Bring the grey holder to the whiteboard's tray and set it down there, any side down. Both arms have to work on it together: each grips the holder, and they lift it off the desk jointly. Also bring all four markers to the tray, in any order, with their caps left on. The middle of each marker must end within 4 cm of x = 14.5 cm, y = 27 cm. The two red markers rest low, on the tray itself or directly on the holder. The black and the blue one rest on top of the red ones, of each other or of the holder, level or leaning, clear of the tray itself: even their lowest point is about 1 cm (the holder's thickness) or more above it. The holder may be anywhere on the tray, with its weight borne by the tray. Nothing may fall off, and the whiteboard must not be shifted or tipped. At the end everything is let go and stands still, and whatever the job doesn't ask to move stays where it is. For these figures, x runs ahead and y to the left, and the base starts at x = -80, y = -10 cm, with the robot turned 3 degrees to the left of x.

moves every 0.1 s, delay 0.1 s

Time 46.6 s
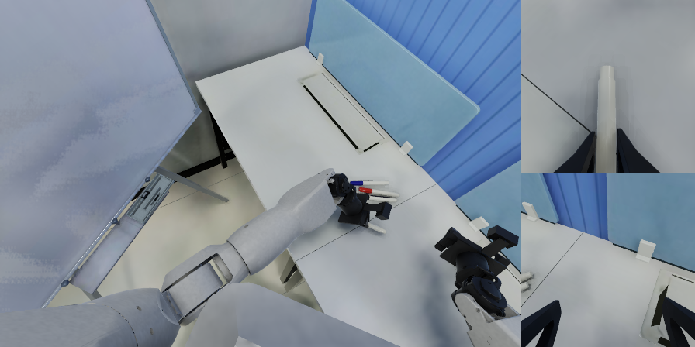C561 R640670294554549568579499438081e628620153 L589697314562574475456506410017e471650258 E522560

L470482510500488501490
L465489509500485501490
L464493509501483501490
L465494508501483501490
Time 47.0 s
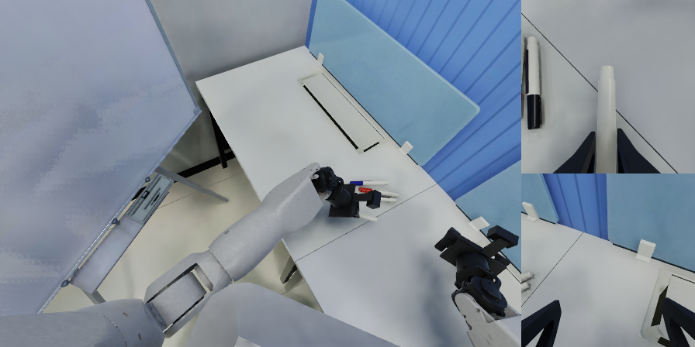C561 R640670294554549568579499438081e628620153 L578689320565575487473507404017e463651253 E522560

L466494507500483501490
L467492509500483501490
L467492510501483500490
L466492509501483500490
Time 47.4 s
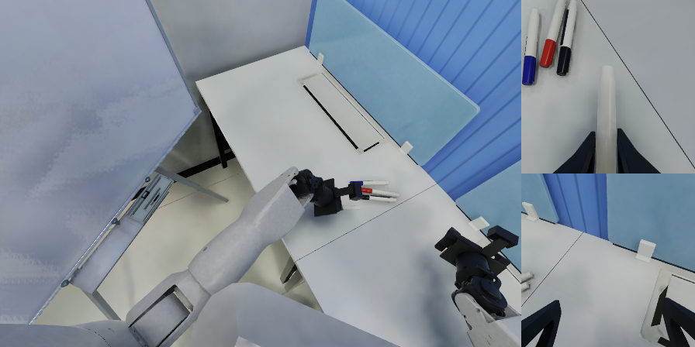C561 R640670294554549568579499438081e628620153 L565686325566575504497508400017e456653243 E522560

L466493507500483501490
L466493507500484501490
L468491507500484500490
L468491507501484500490
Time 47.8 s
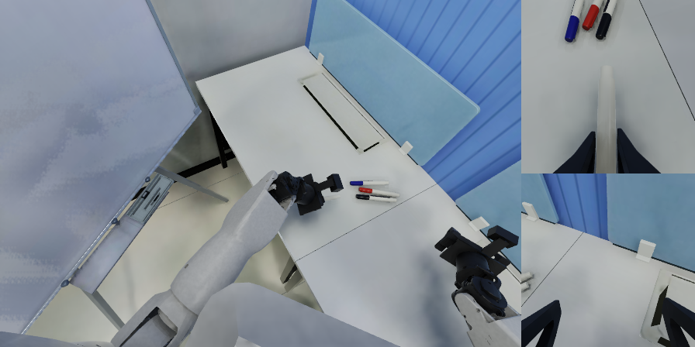C561 R640670294554549568579499438081e628620153 L551683330562576520520510402017e452653233 E522560

L468492506501485500490
L467493504500486501490
L466493505500486501490e511497471
L466493506501486501490e514496471
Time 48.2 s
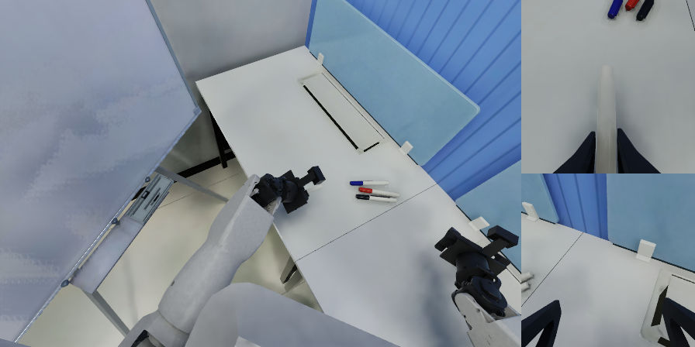C561 R640670294554549568579499438081e628620153 L537680335556576534539512409017e452653223 E522560

L469493504501486500490
L469494502500487500490
L467494502501488500490
L462494505501488501490
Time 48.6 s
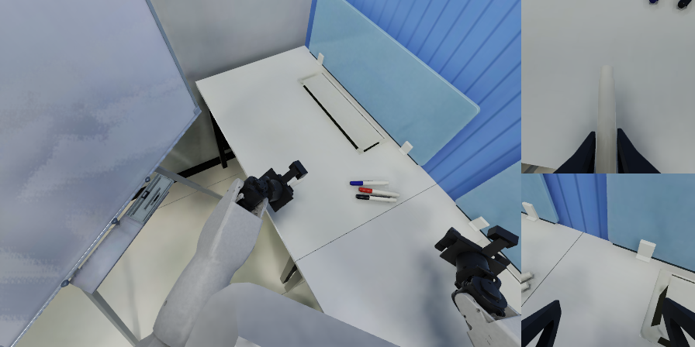C561 R640670294554549568579499438081e628620153 L526678337549575544553514416017e455652215 E522560

L465495502501489501490
L466495501501489501490e508495481
L465495501501489501490e509495482
L466496500501490501490
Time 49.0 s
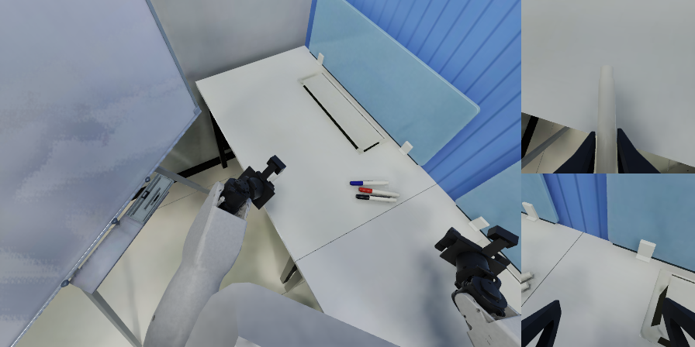C561 R640670294554549568579499438081e628620153 L510676340539575554567518428017e456651208 E522560

L466496500501491501490
L464497499501492501490
L464497499501492502490
L465497498502493502490
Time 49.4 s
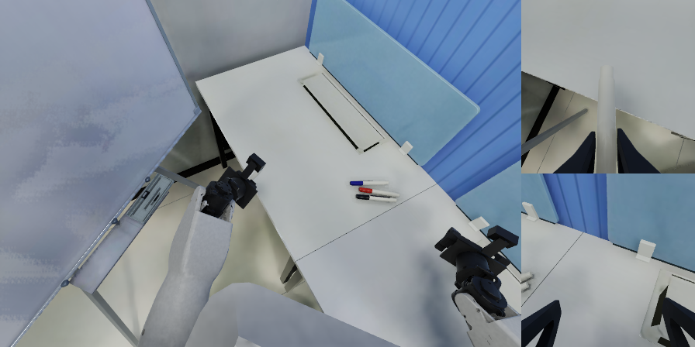C561 R640670294554549568579499438081e628620153 L495675341530574560575521437017e457649203 E522560

L465497498502493501490
L465498497502494501490
L465498496501494502490e488495490
L465498496501495502490e484495490
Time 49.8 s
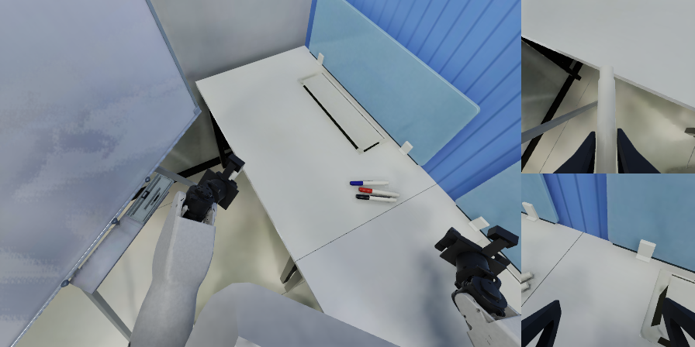C561 R640670294554549568579499438081e628620153 L481674341522573565580524445017e456648199 E522560

L464498495502496502490
L460499496502496504490
L464499494501497503490
L465499494501498503490
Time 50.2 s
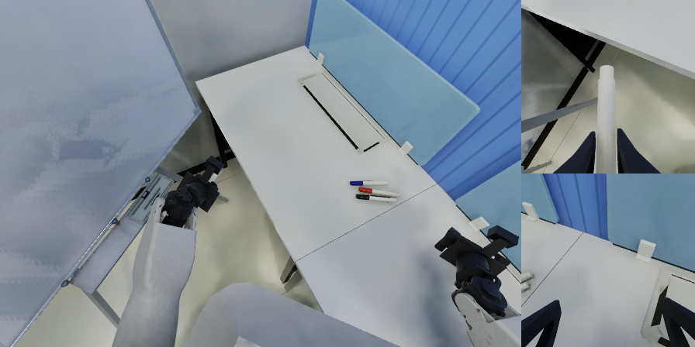C561 R640670294554549568579499438081e628620153 L467674340516572567582528450017e451646195 E522560

L464498494502498503490
L464500493502499503490e477491489
L465501493502499503490e475491489
L463501493501499504490
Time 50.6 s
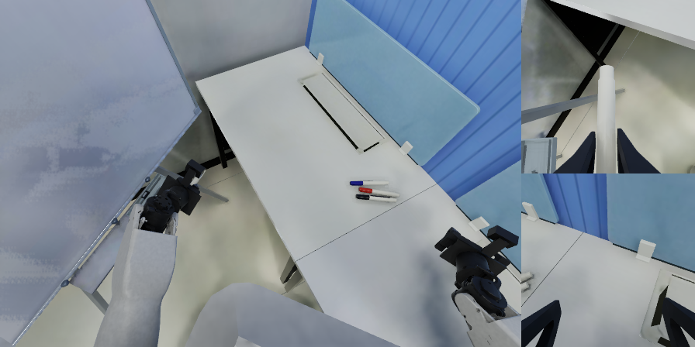C561 R640670294554549568579499438081e628620153 L453674338512571570582532453017e446644192 E522560

L462500493501499504490
L465501492501499503490
L468502492501499502490
L478502494e484492493
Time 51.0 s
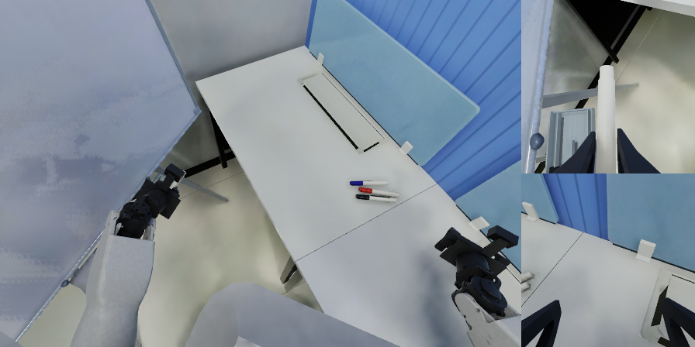C561 R640670294554549568579499438081e628620153 L439674336507569572581537456017e439642189 E522560

L482502496501500501490e483492494
L481500497501500503490
L483501496
L484500496
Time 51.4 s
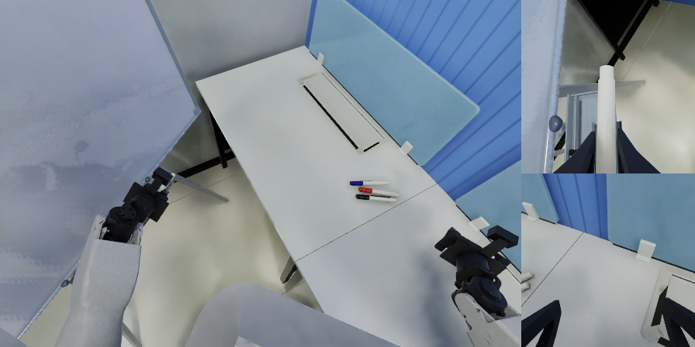C561 R640670294554549568579499438081e628620153 L432675335506568573581540456017e434640187 E522560

L489500497500499501490
L491499498
L493499498e492495497
L491499498e491495497
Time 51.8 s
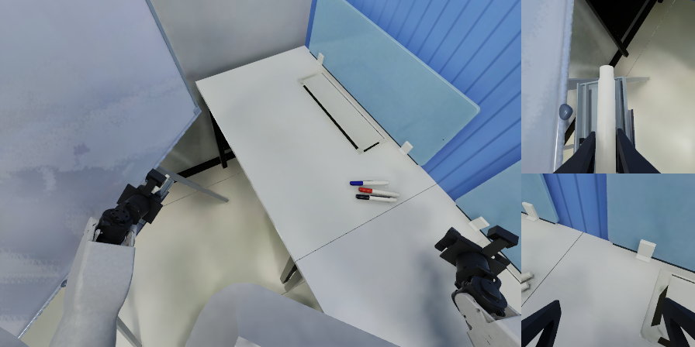C561 R640670294554549568579499438081e628620153 L428675334504568573581540457017e433639186 E522560

L490500498501500501490
L490500498
L494500498
L496500499
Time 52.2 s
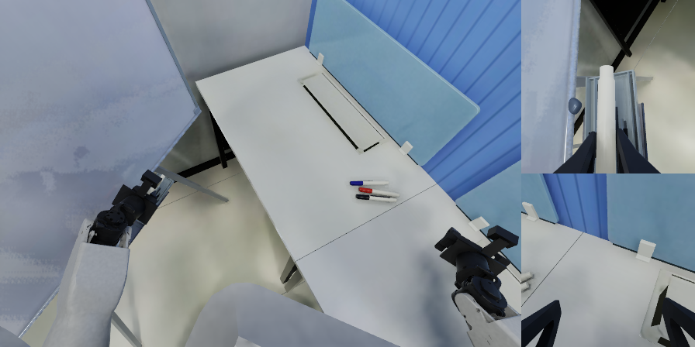C561 R640670294554549568579499438081e628620153 L425675334504567574580542458017e431638185 E522560

hold
hold
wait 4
L495501502
L490504504
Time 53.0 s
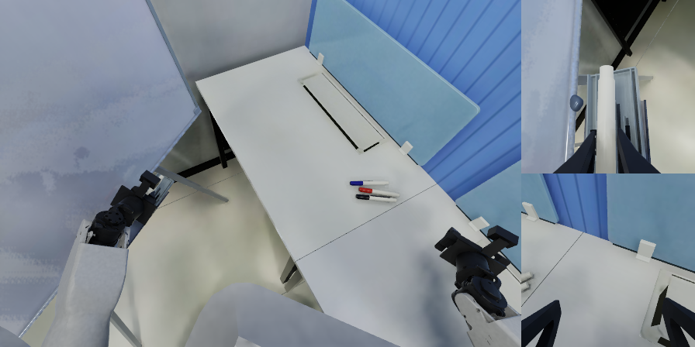C561 R640670294554549568579499438081e628620153 L424675334504567574581542458017e431638185 E522560

L486506506
L487506506
L491504506
L496501504
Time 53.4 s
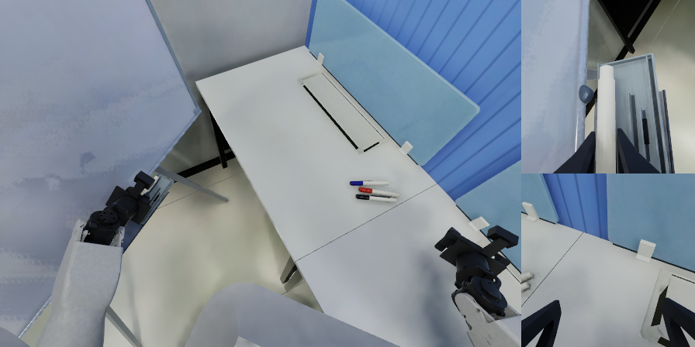C561 R640670294554549568579499438081e628620153 L418678335503568574581542458017e429638187 E522560

L497501503
L497502503
L496503503
L497503503
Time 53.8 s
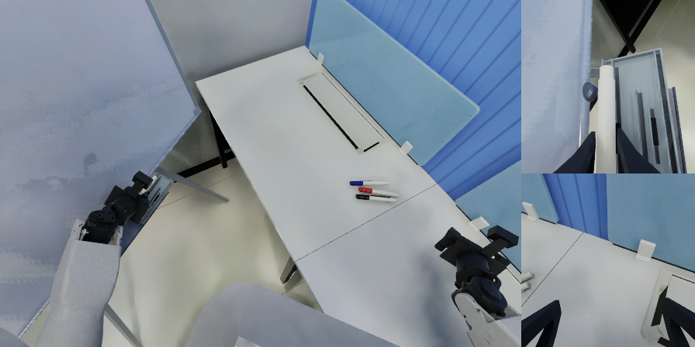C561 R640670294554549568579499438081e628620153 L417680336503568574581542458017e429638188 E522560

L497503504
L497502503
L498500503
L499499502
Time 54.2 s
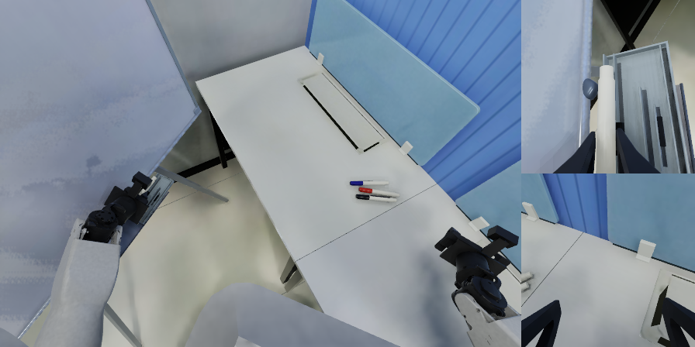C561 R640670294554549568579499438081e628620153 L415682337503568573581542458017e428639189 E522560

L500499502500500501514
L501498501500500501506
L501498501500500500505
L500498502
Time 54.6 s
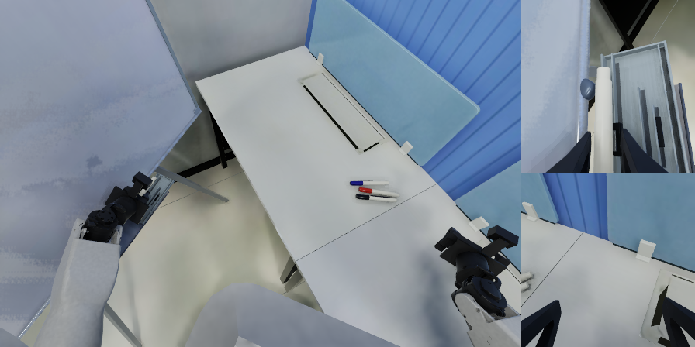C561 R640670294554549568579499438081e628620153 L416682337504568573580541457024e428639189 E522560

L500498501
L500498501
L500498501
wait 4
L503491499
L507483497
L516478491
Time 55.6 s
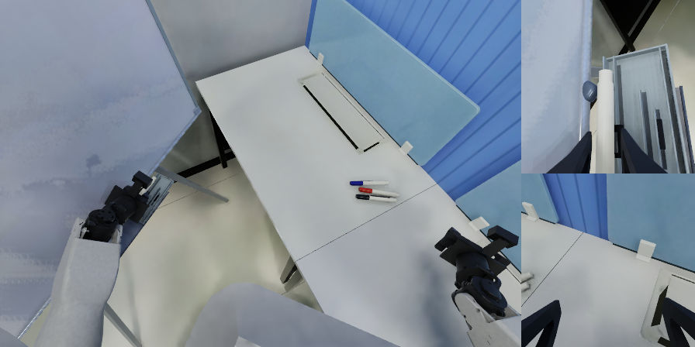C561 R640670294554549568579499438081e628620153 L416680337503568574581542458023e428639189 E522560

L523478486
L527486482
L534495480
L536499482
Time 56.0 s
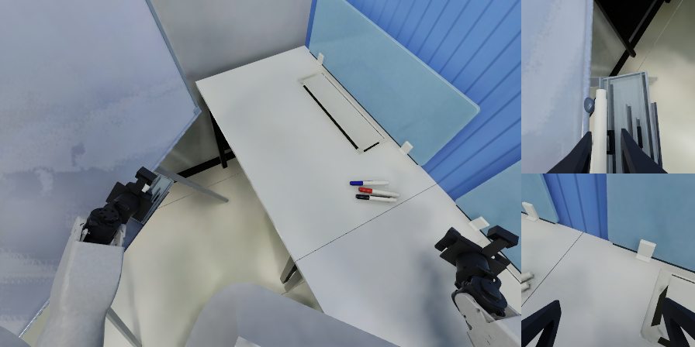C561 R640670294554549568579499438081e628620153 L422672335503567575580543459023e429637186 E522560

L535498485
L536498490498500498508
L536498494498501497508e506499497
L536498499498501497505e504501503
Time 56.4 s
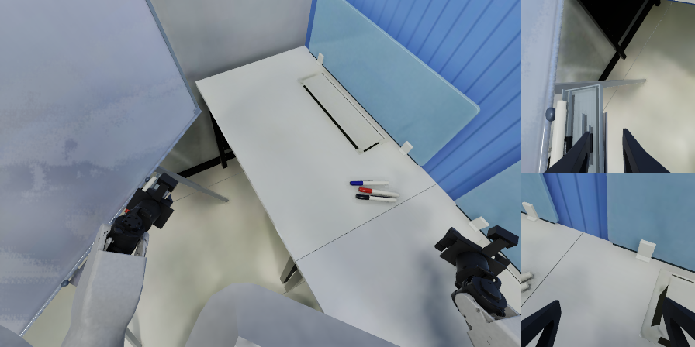C561 R640670294554549568579499438081e628620153 L438671329504568573581541458028e436637181 E522560

L536498503498501497500
L536498508498501496500
L536497511498502496500
L535499511498502496500
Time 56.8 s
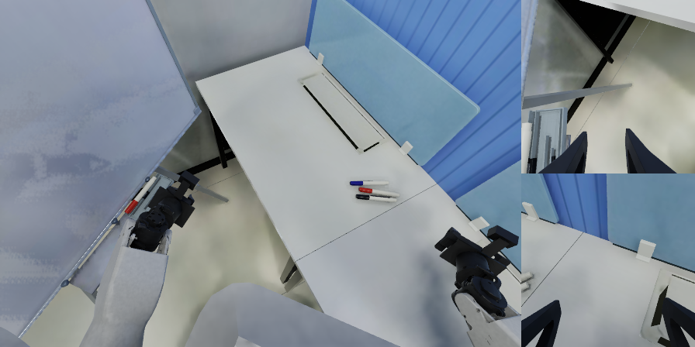C561 R640670294554549568579499438081e628620153 L453671331508570571582536455030e439639183 E522560

L535500511498502497500
L536501510497502497500
L537501510497502496500
L536501511498503496500
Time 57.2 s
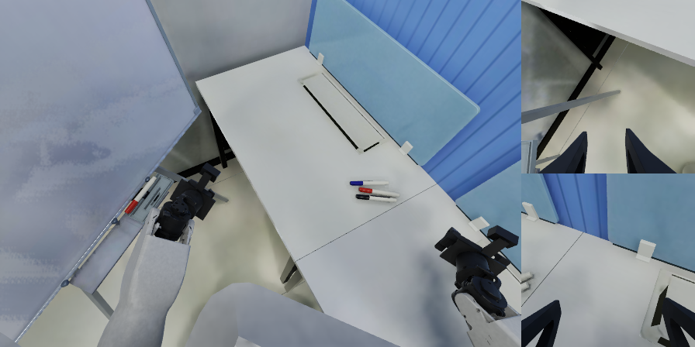C561 R640670294554549568579499438081e628620153 L467671335513571569582532453030e443643190 E522560

L536502510498503497500
L536503508497504497500
L537502508497504496500
L536502509497504497500e517507518
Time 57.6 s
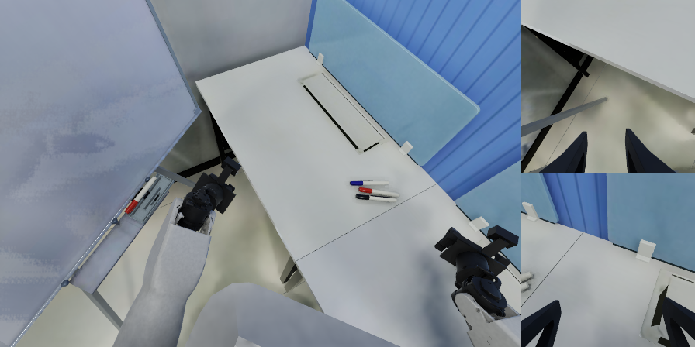C561 R640670294554549568579499438081e628620153 L481672339519572567581527448030e447646197 E522560

L537503509497505497500
L538503508497505497500
L538504507497505497500
L537504507498506497500
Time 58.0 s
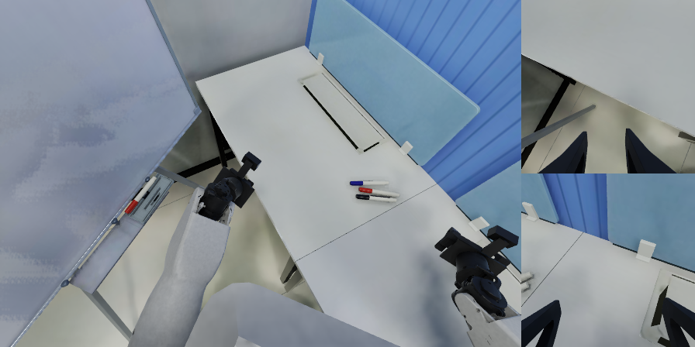C561 R640670294554549568579499438081e628620153 L495673342525573563578523442030e452649204 E522560

L537504507498506497500e518504516
L537504507497506498500e519503516
L539503507498506497500
L541503506498508497500
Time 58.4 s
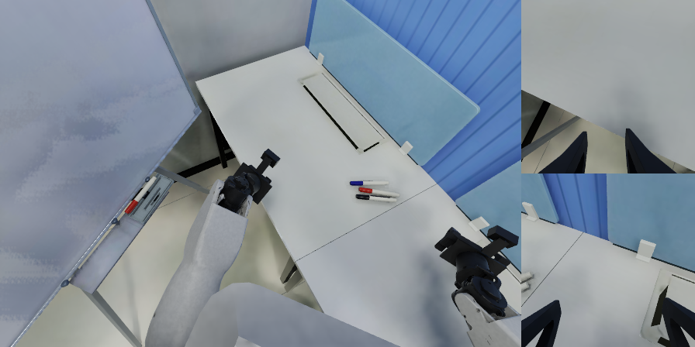C561 R640670294554549568579499438081e628620153 L509675345532574559574519436030e457651211 E522560

L538505506498508498500
L538505505497508498500
L537504506498508498500
L536504506498508498500e515501519
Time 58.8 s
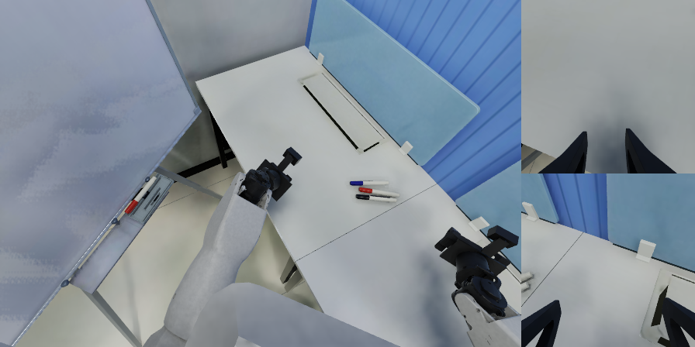C561 R640670294554549568579499438081e628620153 L524677347540575553568515428030e462652219 E522560

L537506505498509499500e516500519
L538506505498509499500
L542505503498510498500
L539505504499510498500
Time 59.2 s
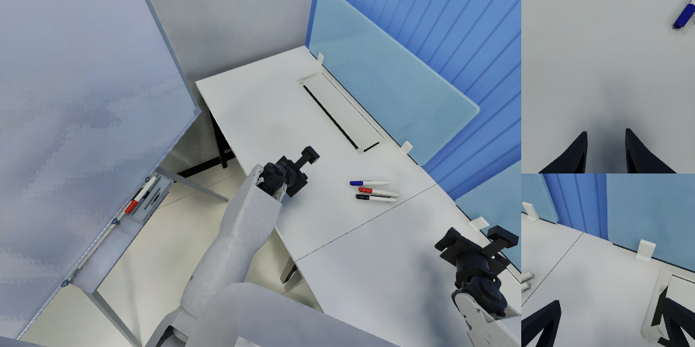C561 R640670294554549568579499438081e628620153 L538680349546576546559513420030e466653227 E522560

L537505504499510498500
L537506503498511499500
L539506503498511499500
L538506504499511499500
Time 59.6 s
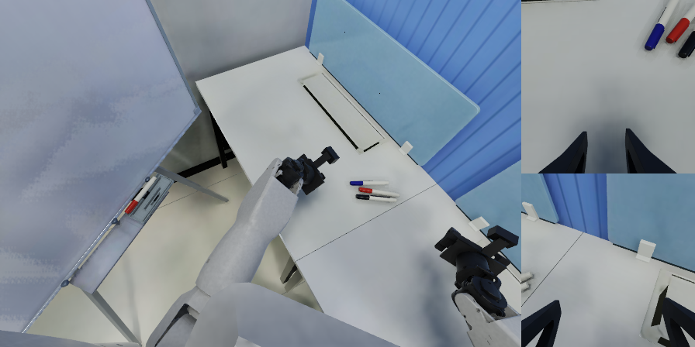C561 R640670294554549568579499438081e628620153 L553683350553576538547511413030e470653236 E522560

L537506503499511499500
L537507502498512499500
L537507502498512499500
L537506503499511499500
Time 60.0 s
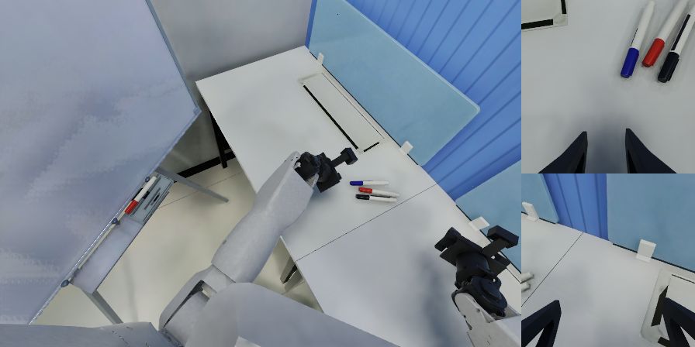C561 R640670294554549568579499438081e628620153 L568686351559575528533509406030e475651246 E522560

L537506503499511499500
L538506501498512499500e512490532
L537505501498511499500e511489532
L524501502499508499500
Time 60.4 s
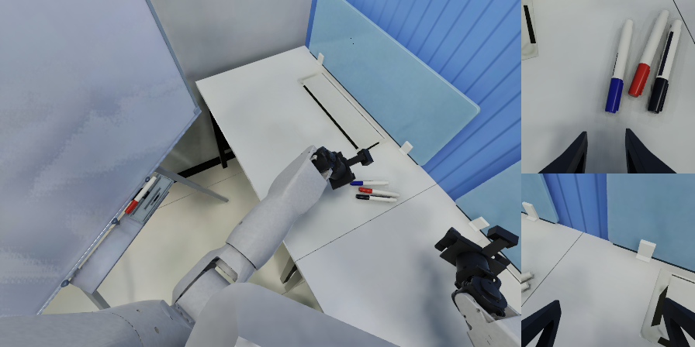C561 R640670294554549568579499438081e628620153 L579690352563575519521508403030e479649255 E522560

L517502503499506500500
L516504501499505500500
L517505499498506500500
L517502497499506499500e504493516
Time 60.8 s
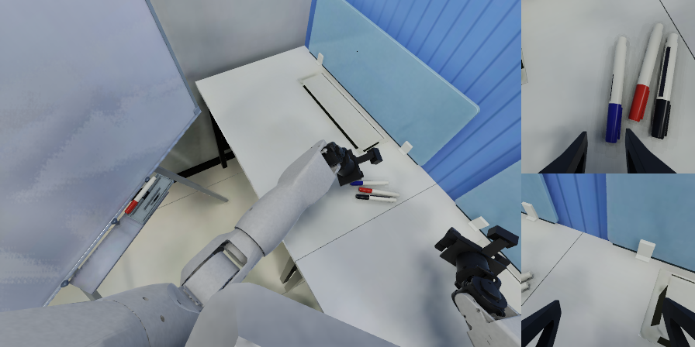C561 R640670294554549568579499438081e628620153 L587691354564575514512508401030e483646263 E522560

L515499497499504499500e500494513
L510499499500503499500
L505502501
L505503500499502500500
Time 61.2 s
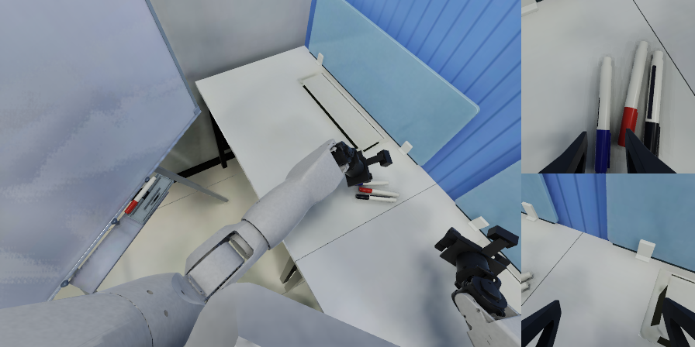C561 R640670294554549568579499438081e628620153 L595691352566575508505506400030e485644268 E522560

L508502498498503500500
L509500499499503500500e501494511
L508498499e499495511
L505499498
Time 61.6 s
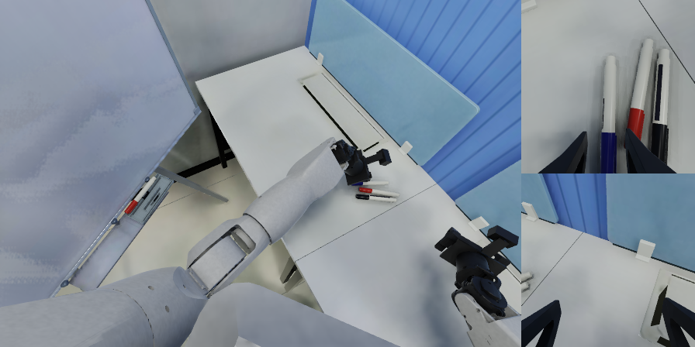C561 R640670294554549568579499438081e628620153 L596693353566575506503506400030e486643271 E522560

hold
L499502498
L499501497
L500501497
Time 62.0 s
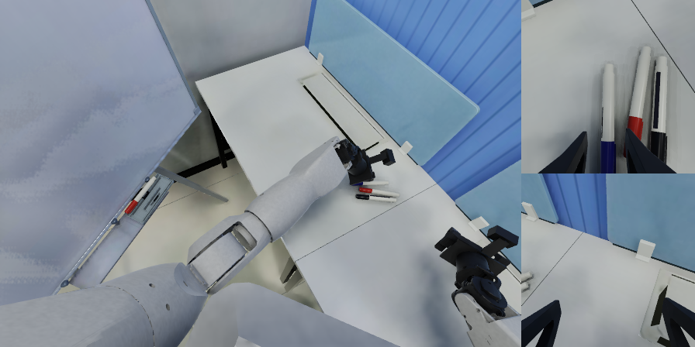C561 R640670294554549568579499438081e628620153 L598692353566575506502506400030e486642272 E522560

L500501497
L501500498
hold
hold
L500498500
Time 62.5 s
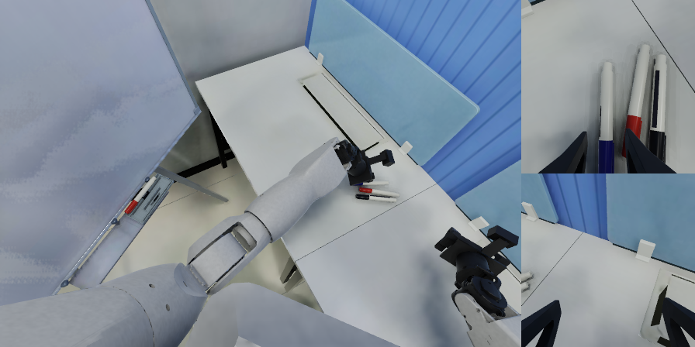C561 R640670294554549568579499438081e628620153 L597693353566575506502506400030e486642272 E522560

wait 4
L505504502
L510509503500501500500
L513515504
L517511505
L514505505
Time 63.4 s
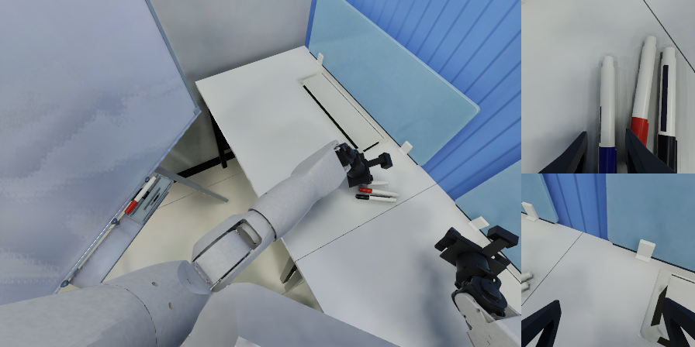C561 R640670294554549568579499438081e628620153 L599699354565576505501505400030e489641274 E522560

L511504503499500499500e505492511
L508506502e502493511
L504507504
L500504506
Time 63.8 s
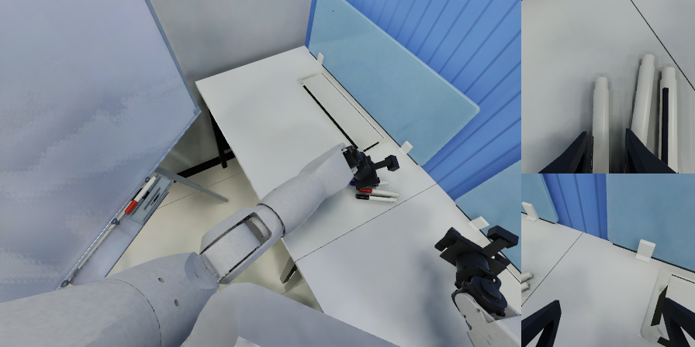C561 R640670294554549568579499438081e628620153 L605701353567574503500504400030e493638276 E522560

L502504502
L503504502
L504504502
L505502501e501495507
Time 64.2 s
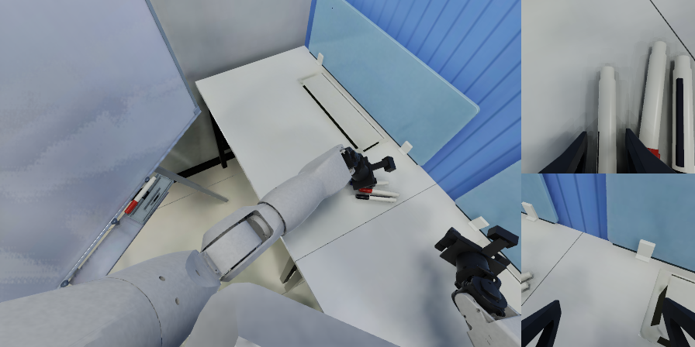C561 R640670294554549568579499438081e628620153 L604705354566575504501504400030e493637277 E522560

L504500502e498495508
L502499503
L499500505501500500470
L497501503501500500470
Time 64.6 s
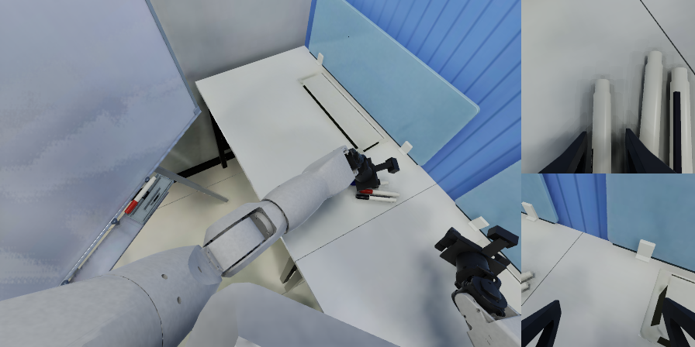C561 R640670294554549568579499438081e628620153 L607705353567574503500504400024e494636279 E522560

L498500502501500501483
L498499502501500501484
L498499503501500500484
L498499503
L498499502
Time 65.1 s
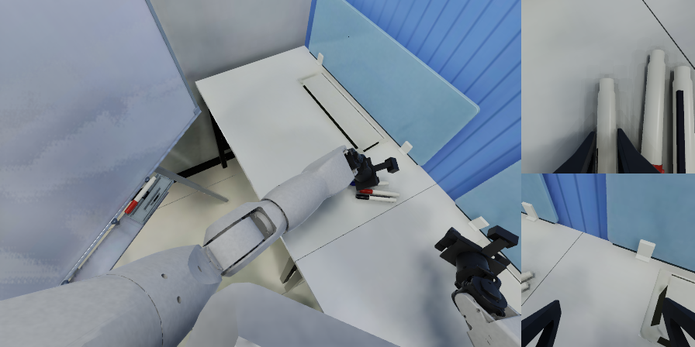C561 R640670294554549568579499438081e628620153 L607705354567574504500505400017e494636279 E522560

L499499501
hold
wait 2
L498490500
L496483500
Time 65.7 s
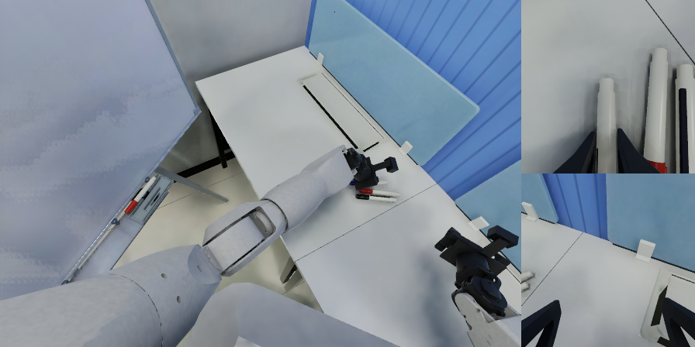C561 R640670294554549568579499438081e628620153 L607704354567574504501505400017e493637279 E522560

L490473500500498500490
L485470498
L477475495500495500490
L469482496500492501490
